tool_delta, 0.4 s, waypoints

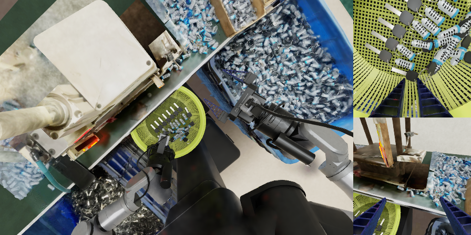R 122 595 -3, -81 29 51, 52 -2 85, 103. L -62 858 -271, 6 96 26, 97 0 -26, 24. Camera 756, 0 99 -17, 100 0 0

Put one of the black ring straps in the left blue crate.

L507496453500499501476
